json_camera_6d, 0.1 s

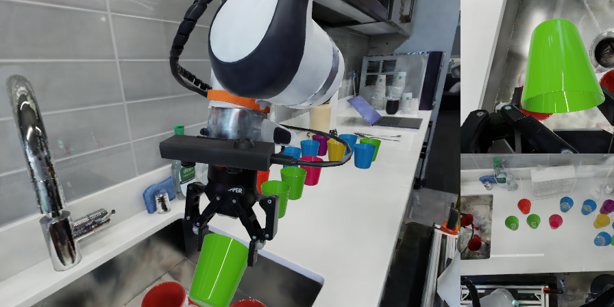R -6 154 382, -8 100 5, -92 -9 39, 77. Camera 375, -4 -95 -31
{"arm": {"position": [-0.006, 0.154, 0.382], "rotation": [-0.392, 0.017, -0.920, -0.917, -0.090, 0.389], "gripper": 0.077}}

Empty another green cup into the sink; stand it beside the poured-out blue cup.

{"arm": {"position": [-0.006, 0.153, 0.381], "rotation": [-0.387, -0.032, -0.921, -0.917, -0.090, 0.389], "gripper": 0.037}}
